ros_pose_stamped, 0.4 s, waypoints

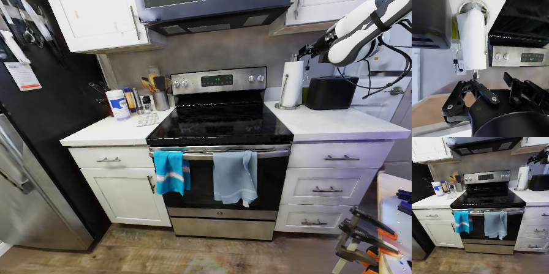R 548 -466 325, 70 -59 -40, 65 76 3, 74. Camera 302 570 343, 64 -62 -45, -72 -69 -8
pose: {position: {x: 0.5476, y: -0.4658, z: 0.3248}, orientation: {x: 0.298, y: 0.782, z: -0.178, w: 0.517}}
gripper: {position: 0.0742}

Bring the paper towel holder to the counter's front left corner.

pose: {position: {x: 0.5770, y: -0.5474, z: 0.3489}, orientation: {x: 0.305, y: 0.741, z: -0.226, w: 0.555}}
gripper: {position: 0.0736}
